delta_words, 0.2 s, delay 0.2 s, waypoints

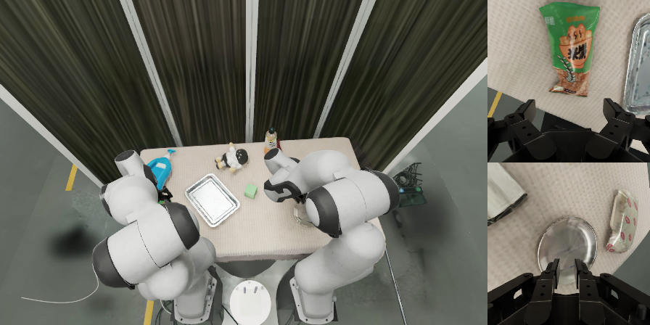R 257 1130 500, 47 85 -23, 76 -53 -39, 20. L -374 1066 430, 15 96 -22, 82 0 57, 85. Camera 1224, -1 85 53, 100 1 0

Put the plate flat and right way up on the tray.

R left 34 down 22 away 10 tipnear 4 cw 1 tipright 8 open 1 L right 0 tipaway 0 open 1
